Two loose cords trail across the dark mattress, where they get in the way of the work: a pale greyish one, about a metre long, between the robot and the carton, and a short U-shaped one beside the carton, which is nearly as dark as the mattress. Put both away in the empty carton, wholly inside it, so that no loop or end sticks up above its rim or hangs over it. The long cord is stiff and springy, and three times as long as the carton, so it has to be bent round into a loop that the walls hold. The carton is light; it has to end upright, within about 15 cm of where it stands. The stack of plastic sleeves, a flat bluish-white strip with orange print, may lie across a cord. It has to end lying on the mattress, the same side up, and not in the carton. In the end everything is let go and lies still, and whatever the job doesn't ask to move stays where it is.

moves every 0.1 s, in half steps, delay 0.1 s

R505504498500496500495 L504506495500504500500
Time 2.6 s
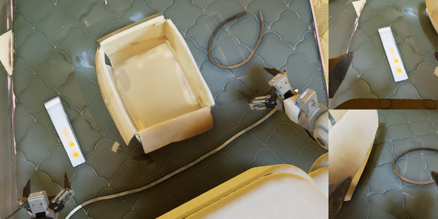C580 R568782319445559558573500569101e655687214 L423779247483557580598500521102e474696115

R510508498503494499495 L506512492499510502500
R524516496505488498491 L512526479498518504491
R530522493506482496493 L517534470498524504491
R546534492507478495490 L522548460496530505488
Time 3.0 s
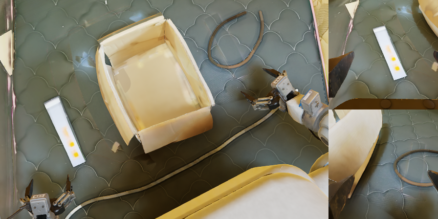C580 R569783318440557556567498574094e656686216 L425782245490556582599501511097e471694115

R549536491507476495493 L524552456495534506492
R555540491508474493490 L525556454495536506490
R553538492510474494493 L525556454496536507493
R553538492509474495490 L522554455496536507490
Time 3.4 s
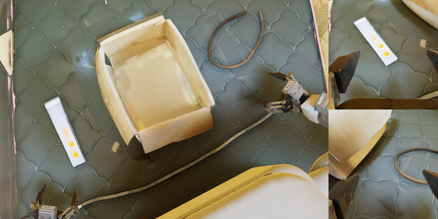C580 R578789316432556547552491585083e658684222 L431791237509558581599506485085e462692116

R550540489509474495493 L522554455495536506493
R550540493508474493490 L520552459495536506490
R546538492507474495493 L521550461495534506493
R539534492504472491492 L514544467494530508492
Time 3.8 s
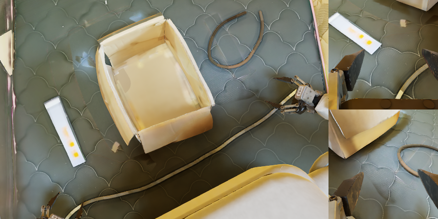C580 R587796314425555537534484593072e659686229 L436801228527561575591510459074e453692119

R535538488503472486495 L510538474491528509495
R520532490502470483494e498510526 L503530486488524510494
R513530486499470479500e498508526 L497524492487522509500
R510524494500472478494 L495520496485520508493
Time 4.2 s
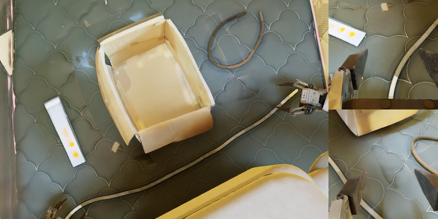C580 R592803310425563520511481598065e659687237 L438809223536568564580512441066e446693123

R506524492500470478495 L494518499486520511495
R501524485499470479493 L496516500486520511494
R501524485497470479495 L497516501486520511500
R501524485497468479494 L496514503486520511494
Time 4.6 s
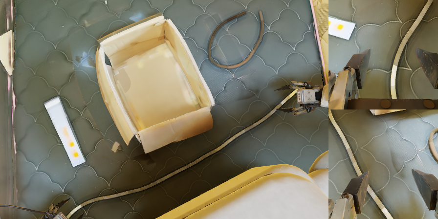C580 R595809307434575505487482597058e659686244 L437813222539578550570510429060e439693127

R500524487497468479500 L496514503486520511495
R501526485497470479494 L496516503486520511493
R500524487499470479495 L497516501486518511495
R497512492499482488500 L498508504492510507500
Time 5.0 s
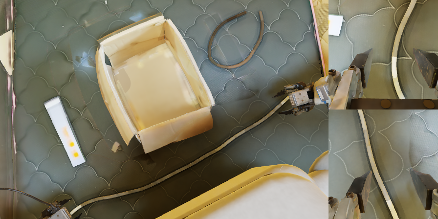C580 R596815304448585490463488592051e658687252 L436817221538586535558507419053e434694132

R496510494499484488495 L500506504493510505495
R503516490498480486500 L498510499490512506500
R496512494499480488500 L496508503493512505500
R496506498501490494500 L499504502496508503500
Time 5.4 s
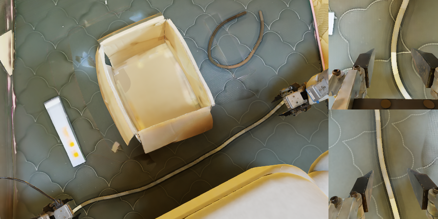C580 R597818302459589482450494586047e657688256 L435819221536589526551504414048e432695135

R497506496500492496500 L497504501496506505500
R502510492498488490500 L496508498493508505500
R499512493498486490500 L499506502494508504500
R493506496500490496500 L498504504496506503500
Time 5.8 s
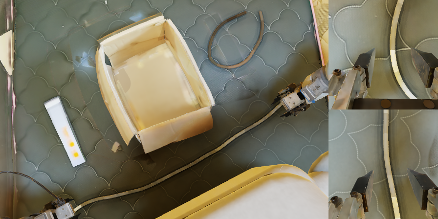C580 R598820301466592479443498582046e656690258 L435820220535591520546502411047e430696137

R495506496500492496500 L497504501496504503500
R498508495498492495500 L496504498496504503500
R495504496
hold
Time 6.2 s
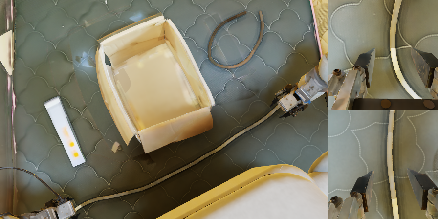C580 R598821300471593476438500578046e655692260 L435821220534592517544501410047e430697139

hold
hold
R499512497 L502510501
R495522496500498500500 L506522501
R488540492500496500500 L515540505
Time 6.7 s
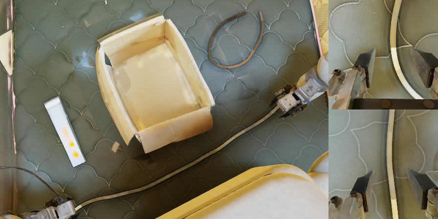C580 R597823300471593476437500578046e654694260 L435822220534593517543501410047e430699139

R486552493500494500500 L519552507
R484550492 L519550507
R487544496500498500500 L517544506
R490530497500498500460 L511530505500498500460
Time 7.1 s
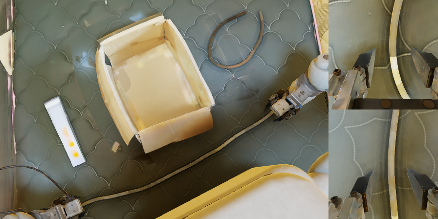C580 R595832298472593475435501576046e649701259 L438832221534593517543501410047e433705142

R493518496500500500460 L507518504500498500460
R496510500502500501465 L501508503500500500465
R497504501502500501484 L501504503500500500484
R498502499500502500490 L501500503500500500491
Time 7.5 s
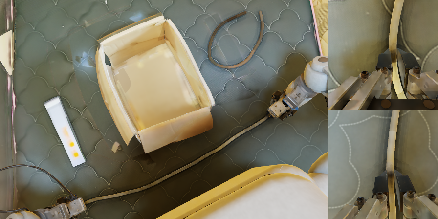C580 R594835298472593475434501575009e647704259 L439835222534593517544500410010e435708143

R498502499500502500490 L502500501500500500491
R497492501500504504491 L501492503501498498491
R495484502499506506490 L503484504504496495491
R496454505498514513490 L503458504512490490491
R491428509497520519490 L503438504516484486491
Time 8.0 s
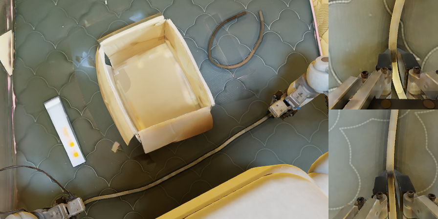C580 R594833298468592476437499578009e649702258 L439832223536591520546501411010e434706142

R495412511497522521491 L501422503520482483491
R493404510498526523490 L500416504520480481492
R496400509497526525490 L497414501520478481492
R497402505495526524491 L499412502522478482492
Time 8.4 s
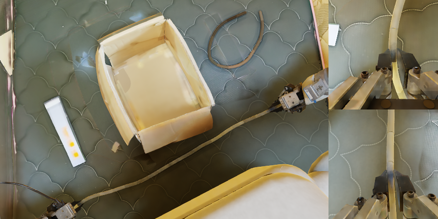C580 R591814301449584481454492588009e657689256 L440816224543582538559506420010e434696133

R496402507495526524490 L500414500522480482492
R495402506497526525491 L500414500520480481492
R491408509496526522491 L498416508518478482492
R488412510495528520491 L499418515517478484492
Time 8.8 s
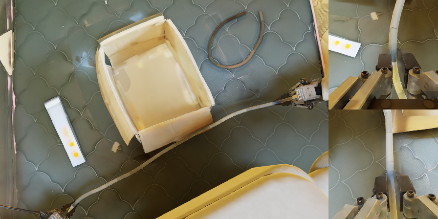C580 R589794303431572491475488596009e662675252 L440798225546568557573508432010e437687125

R479422516495528520491 L502426532513480486492
R473434518494530517491 L500432547510480489492
R469446523496528513491 L500438555508482493492
R468454520496524513491 L501446552505484494492
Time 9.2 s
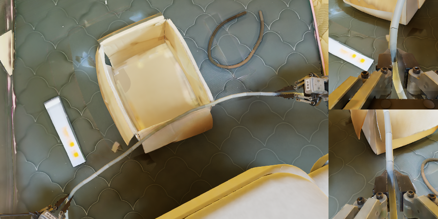C580 R585780307422563504497491600009e664670242 L439784233542558569583506445010e442683121

R467456522496522513491 L503448553504486493492
R468456520497524512491e497510456 L502448555504486493492
R465454521497524512491e496510454 L504448555506484492492
R465454521496524513491 L504448555506484492492
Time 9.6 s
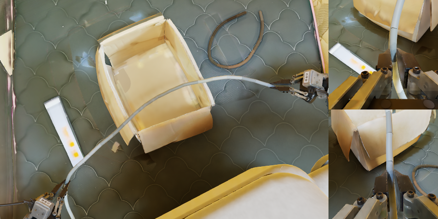C580 R580772311419556516516495599009e664671234 L438775243536555575589503455010e444683120

R466454524496524513491 L502448555505484494492
R468456520496524513491 L501444556505484494492
R466454519497522512491 L502446555505486494492
R466454519497522512491 L501446556507486495492
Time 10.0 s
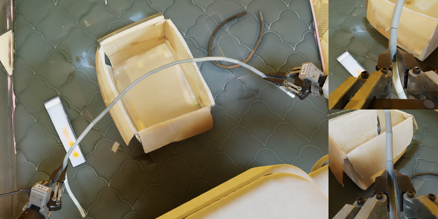C580 R573763316418550528533501594009e663672227 L438765253530552580594498466010e446684119

R472460515497518510491 L502456546504488495492
R480472510498514508491 L504464533504492495492
R488484505500506504491 L502478519
R495492502 L501490507
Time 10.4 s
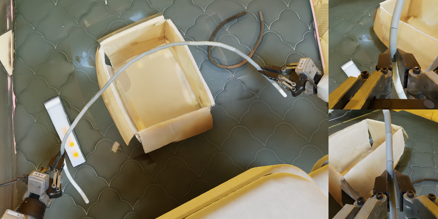C580 R569757319419546537544505590009e662673222 L438758261525549584596496473010e447687119

R497496501 L501496503
R497496501 L501496503
R497496501 L501496503
R497496501 L501496503
R497496501
R497496501
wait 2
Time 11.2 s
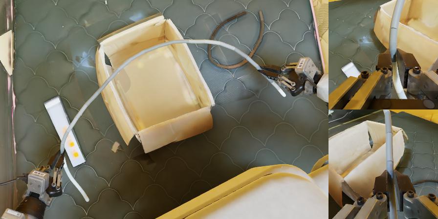C580 R569757319419546537544505590009e661673222 L439757262525548584596496474010e447687119

hold
hold
R494498499495504502491 L506498505497498496492
R487496500490506506491 L513494511495496491492
R471492499483510512491 L529488523494492481492
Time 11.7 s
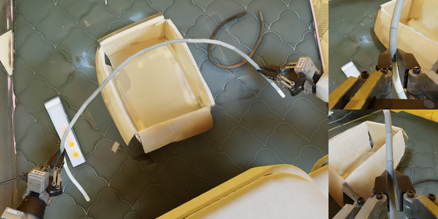C580 R568756319419545537546508589009e661673222 L439757262525549584597494475010e447688120

R462492497475514515491 L539484530493490474492
R451488496472516515491 L549478537493488470492
R449486495472516517491 L548478539491488469492
R447486494471516519491 L551478541493488470492
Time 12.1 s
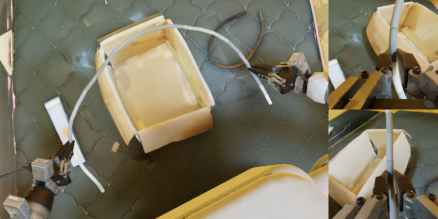C580 R560754319419544538553529580009e661676222 L446754269527549583595473485010e447692122

R451488496471516519491 L550478540493488470492
R449486495472516517491 L552476539491488469492
R448486497472518517491 L549474542491488469492e481524526
R446484496471516519491 L550474542493488468492e473516529
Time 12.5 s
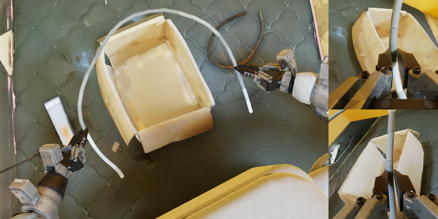C580 R550751319418542539557552563009e660680223 L455750277529549582587451498010e449701126

R449486495471516519491 L551482536490490471492
R449486495472516517491 L552482534488490470492
R447488490470516516491 L551476536490490471492e491534536
R445488484470514512491 L553482528484492474492e473520538
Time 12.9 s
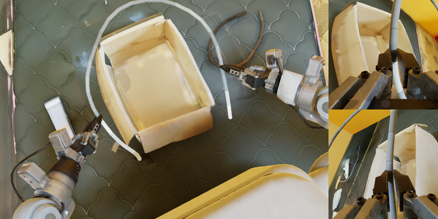C580 R541749318418540541556572542009e657687222 L465746284533548581573432511010e448708133

R443492479467512508491 L556490518476494477492
R440490473465510507491 L559486516476496477492
R439492470464508505491 L560484514475496479492e449514560
R440492468464508505491e494526544 L556488512472496480492e425498566
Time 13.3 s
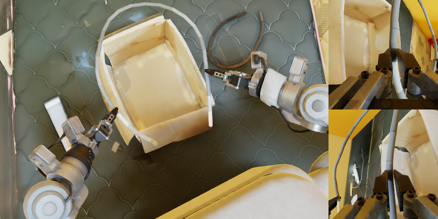C580 R530748314420546537555582516009e654694224 L476744288537556574558424529010e445715142

R439490470464508505491e493528550 L556494508469500481492
R441494467463506502491 L557492510470498479492
R439492470464506505491 L553490515472496480492e469520583
R442496474465508503491 L550498516472496480492e476520582
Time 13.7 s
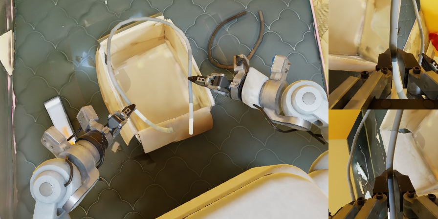C580 R519748308421554529553584488009e651702232 L487743289545565561544424548010e435718157

R445504475467508499491 L544508515471494481492
R454524484471506495491 L530530521472492484492
R464544496474506490491 L514552527474490490492
R479560506479506483491 L500566527476488495492
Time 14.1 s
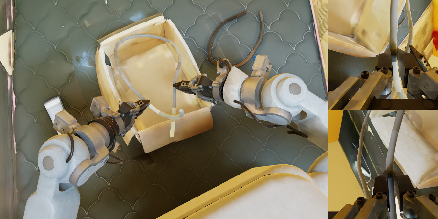C580 R510752304425562520554577466009e643712241 L495746293551570550531431565010e434723172

R487560509484504483491 L495570524479488497492e497506538
R488564512486504482491 L490568524483490498492e491500531
R488570516489506481491 L489568523482490500492
R487570518492506480491 L491556522487490498492
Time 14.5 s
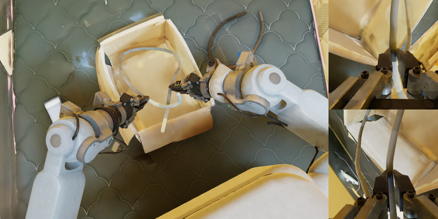C580 R508764307434574515562564455009e634721249 L493759298548576544524441577010e435725180

R489570519494508481491 L492548521490490497492
R487568522498510481491 L491540518495492497492e496498513
R486570520501510480491 L491534518496492498492e491496509
R484568519501508480491 L489532514496492498492
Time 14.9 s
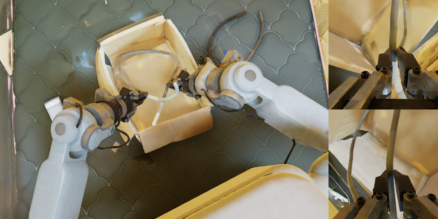C580 R507778312447583518567554449009e624727254 L492768302547577543518444581010e436727183

R486570520501510480491 L492530516498494499492
R486570520502508483491 L491528513498494499492
R487572514500506482491 L492526512
R489576508501504480491 L491522505500498500492
